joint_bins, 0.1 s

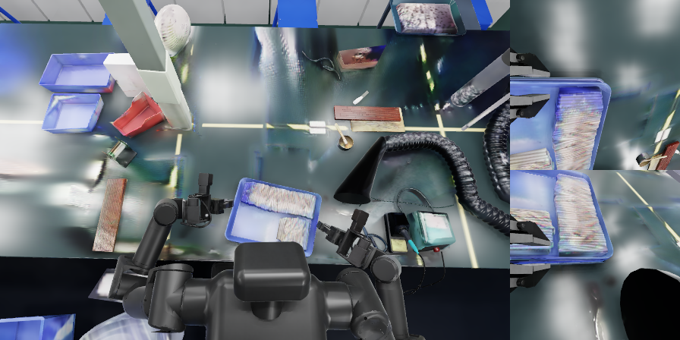R joints 43 -25 -28 -138 -96 58 -31, 247 -242 94, 51 38 -77, -18 -83 -53, 25. L joints 3 38 -5 -121 104 68 43, 334 143 94, 32 -50 -80, -19 -86 47, 24. Camera 64 26 1211, 35 1 -94, 2 -100 0

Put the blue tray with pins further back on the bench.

127 128 130 128 129 128 128 56 128 127 128 128 126 128 127 55
